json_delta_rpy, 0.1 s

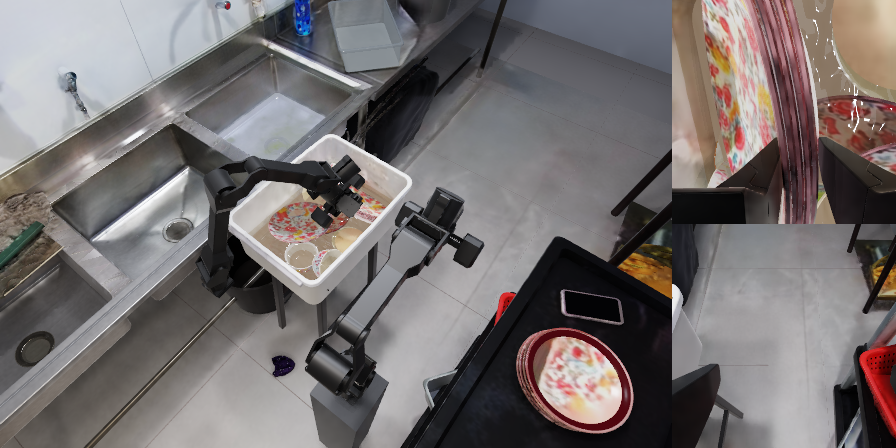R 350 -234 284, 76 -1 -65, -1 -100 0, 86. L 413 91 53, 45 -7 -89, -88 12 -45, 14. Camera -224 -353 1062, 46 34 -82, 60 -80 0

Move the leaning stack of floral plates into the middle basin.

{"left": {"position": {"x": 0.9, "y": 0.3, "z": 2.2}, "grip": 0.00}}
